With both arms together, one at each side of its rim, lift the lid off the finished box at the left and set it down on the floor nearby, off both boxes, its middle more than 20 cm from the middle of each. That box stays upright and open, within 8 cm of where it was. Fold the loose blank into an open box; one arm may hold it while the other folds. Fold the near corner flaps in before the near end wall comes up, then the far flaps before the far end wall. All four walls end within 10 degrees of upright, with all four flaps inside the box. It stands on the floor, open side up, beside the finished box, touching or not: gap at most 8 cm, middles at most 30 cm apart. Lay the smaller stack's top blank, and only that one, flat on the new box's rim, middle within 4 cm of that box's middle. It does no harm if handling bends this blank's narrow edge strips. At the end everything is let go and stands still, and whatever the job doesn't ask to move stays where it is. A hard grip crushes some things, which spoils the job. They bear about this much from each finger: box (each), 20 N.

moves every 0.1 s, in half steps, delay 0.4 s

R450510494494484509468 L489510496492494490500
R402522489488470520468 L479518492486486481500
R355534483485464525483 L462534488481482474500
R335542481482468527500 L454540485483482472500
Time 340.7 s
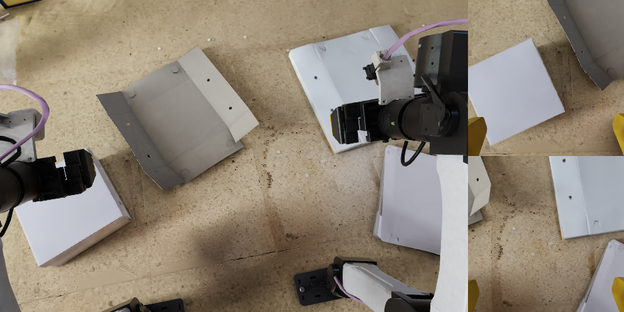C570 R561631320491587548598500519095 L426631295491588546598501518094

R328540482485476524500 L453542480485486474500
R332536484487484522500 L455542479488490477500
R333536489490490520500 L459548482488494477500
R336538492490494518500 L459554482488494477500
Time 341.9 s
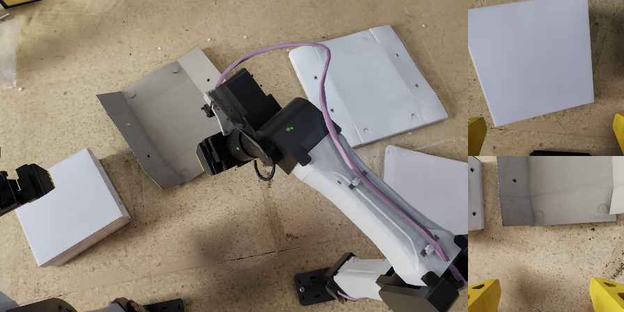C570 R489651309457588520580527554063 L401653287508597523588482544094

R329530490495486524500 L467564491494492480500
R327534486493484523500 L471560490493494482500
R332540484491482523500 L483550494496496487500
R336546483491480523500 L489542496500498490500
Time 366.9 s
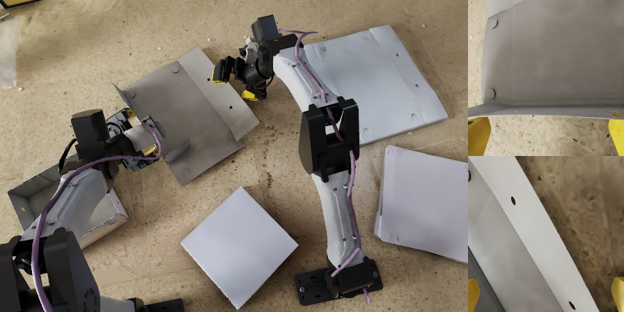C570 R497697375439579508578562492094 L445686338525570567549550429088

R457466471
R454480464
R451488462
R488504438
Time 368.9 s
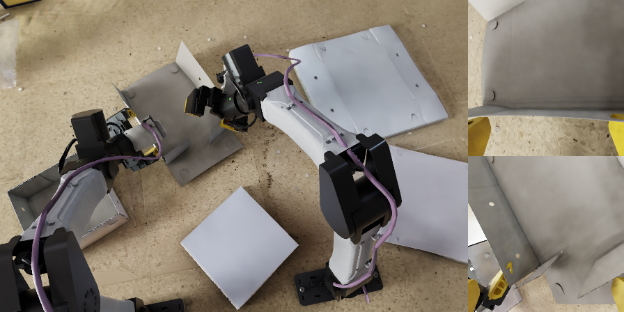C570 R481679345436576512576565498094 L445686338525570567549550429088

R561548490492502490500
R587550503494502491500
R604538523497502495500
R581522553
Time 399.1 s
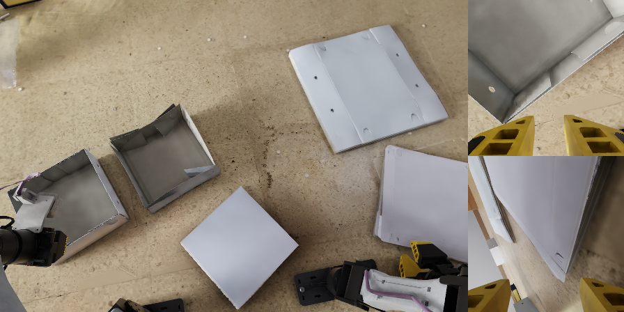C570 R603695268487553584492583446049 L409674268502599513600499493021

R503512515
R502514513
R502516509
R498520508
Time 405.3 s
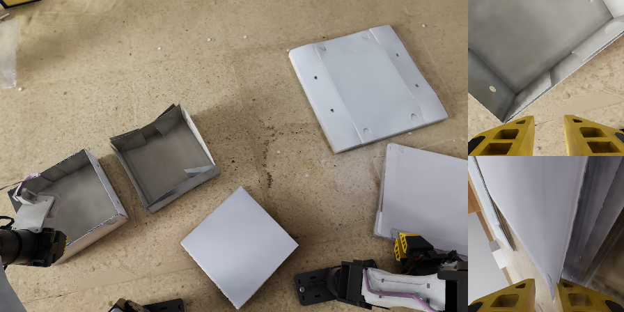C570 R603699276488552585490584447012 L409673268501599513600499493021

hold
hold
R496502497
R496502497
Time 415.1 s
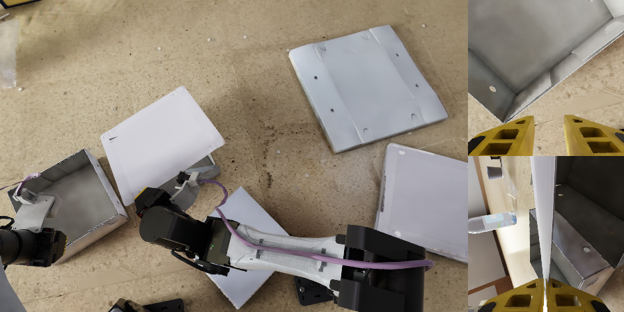C570 R453672291432547556533588467001 L409673268501599513600500493022

R500524498507512526500
R500522498507512526500
R502512500506510522500
R504500501505510517500
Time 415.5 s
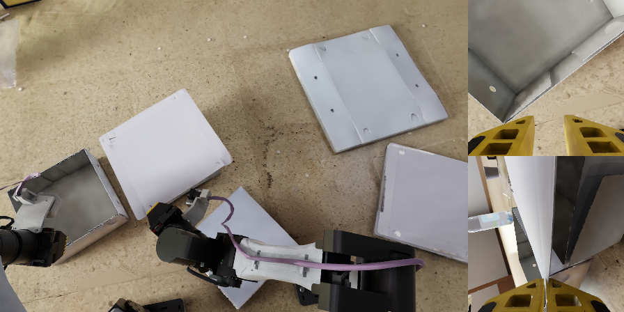C570 R456682287431544557530590468001 L409673268501599513600500493022

R511498504502510509500
R511498504503510507500
R511498504503510507500
R511498504503510507500
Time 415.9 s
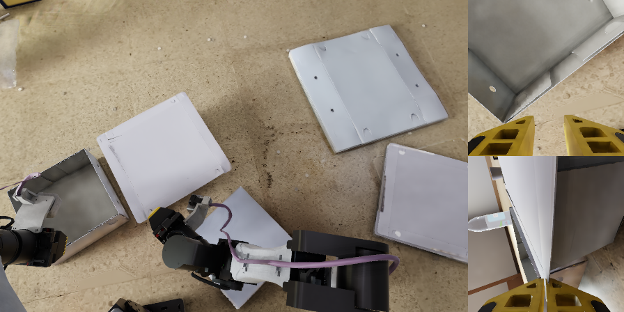C570 R454685287428537559522592469001 L409673268501599513600500493022

R509498504503508505500
R506498501501506504500
R502496500
hold
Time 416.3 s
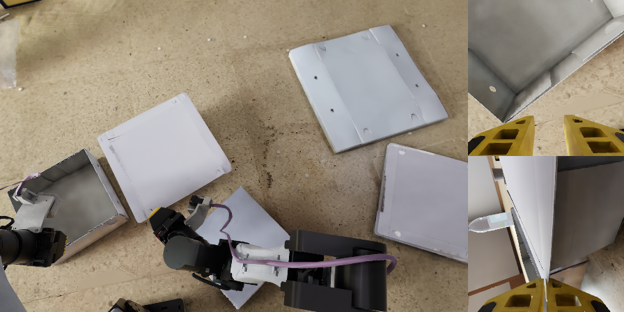C570 R455685287429536560521593469001 L409673268501599513600500493022

hold
hold
hold
R500498502502500500523
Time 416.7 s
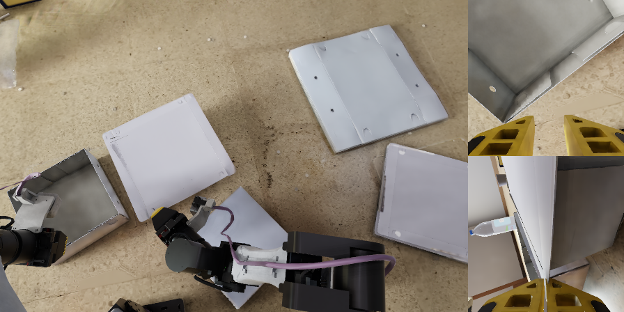C570 R456685287430535562519593469001 L409673268501599513600500493022

R500498502502500500523
R512488480500498500514
R523478458
R529454447
R528426451501500506500
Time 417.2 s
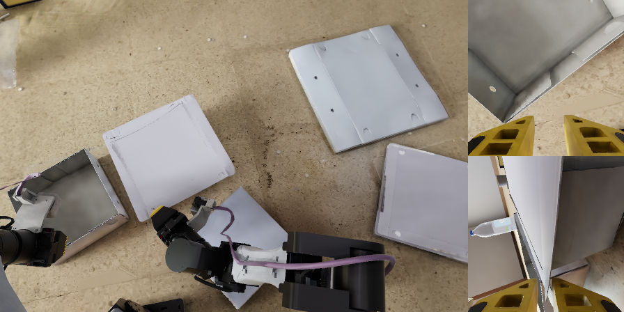C570 R456686287430535563519593469023 L409673268501599513600500493022

R522408474500504508500
R519412487499506504500
R515444499
R504466501
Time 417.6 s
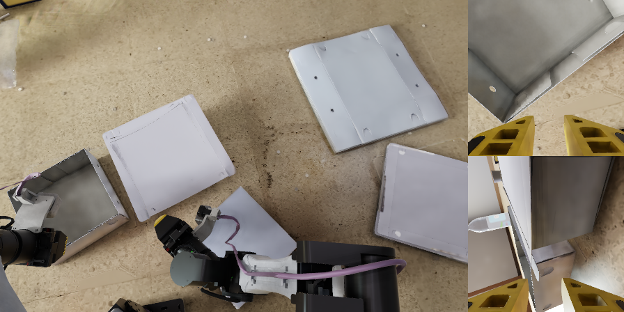C570 R460682279429535560521593470024 L409673268501599513600500493022

R500482500
R498484498
R496478499
R494476499
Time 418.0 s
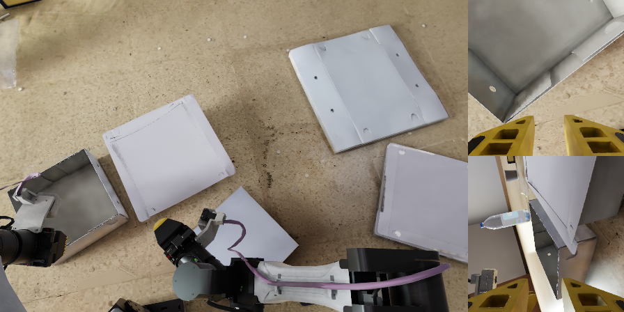C570 R462673278430534562518593470024 L409673268501599513600500493022

R492474498
R494476499
R496486499
R500496500
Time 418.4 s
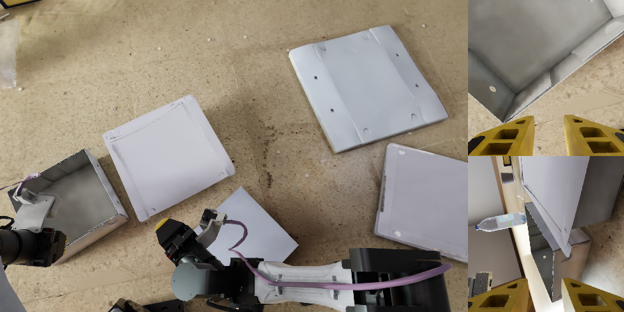C570 R463674278431536562521593469024 L409673268501599513600500493022

hold
hold
hold
hold
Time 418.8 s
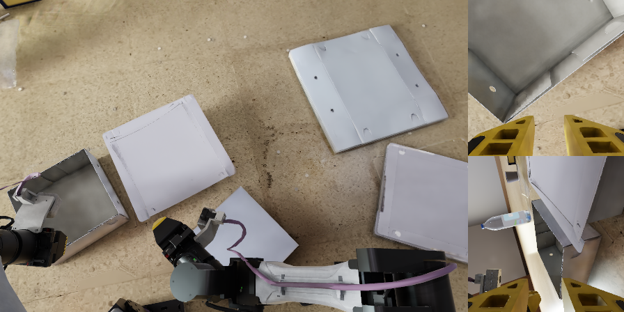C570 R462671278430534562518593469024 L409673268501599513600500493022

hold
hold
hold
hold
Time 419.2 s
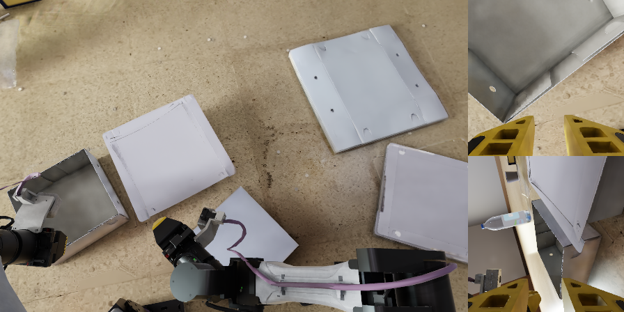C570 R462671278430534562518593469024 L409673268501599513600500493022

hold
hold
hold
hold
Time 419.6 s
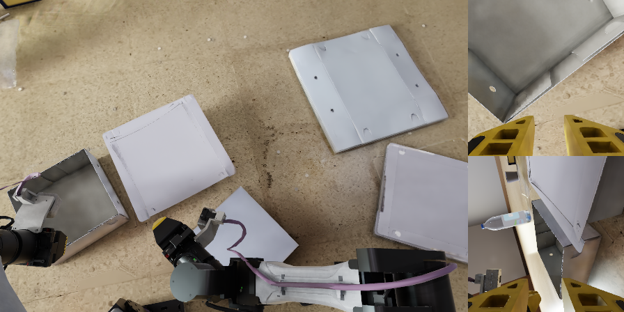C570 R462671278430534562518593469024 L409673268501599513600500493022

done
